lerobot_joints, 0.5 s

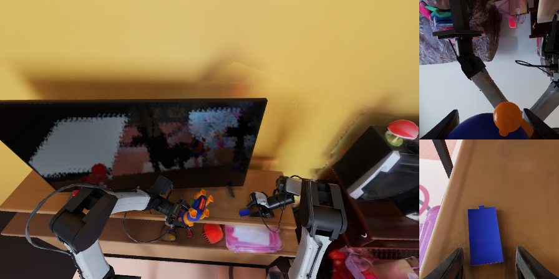R joints -7 120 68 -54 -49 -114, 310 -219 17, -10 77 -63, 99 15 3, 42. L joints -23 104 46 -11 77 -106, 215 38 101, -31 -92 -22, 94 -34 9, 51. Camera -57 -34 836, 70 3 -71, 6 -100 2
{"right_j1.pos": -6.7, "right_j2.pos": 120.4, "right_j3.pos": 67.6, "right_j4.pos": -53.6, "right_j5.pos": -48.6, "right_j6.pos": -113.5, "right_grip.pos": 42, "left_j1.pos": -23.5, "left_j2.pos": 104.3, "left_j3.pos": 46.2, "left_j4.pos": -10.8, "left_j5.pos": 76.7, "left_j6.pos": -106.5, "left_grip.pos": 52}

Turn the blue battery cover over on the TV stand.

{"right_j1.pos": -6.7, "right_j2.pos": 122.5, "right_j3.pos": 67.8, "right_j4.pos": -54.0, "right_j5.pos": -49.1, "right_j6.pos": -113.6, "right_grip.pos": 43, "left_j1.pos": -23.5, "left_j2.pos": 104.3, "left_j3.pos": 46.2, "left_j4.pos": -10.8, "left_j5.pos": 76.7, "left_j6.pos": -106.5, "left_grip.pos": 14}
